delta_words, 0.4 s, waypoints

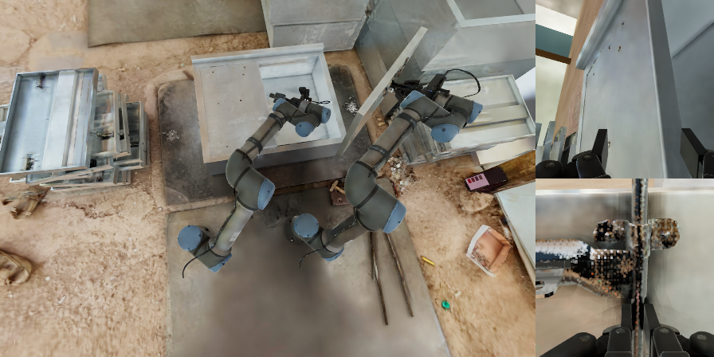R 582 808 688, -70 32 63, 66 -4 75, 11. L 87 1061 794, -79 31 53, 43 89 13, 57. Camera 1374, 5 95 31, 100 -5 0

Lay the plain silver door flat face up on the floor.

R close 11 L left 16 down 46 away 5 ccw 1 tipleft 3 open 1
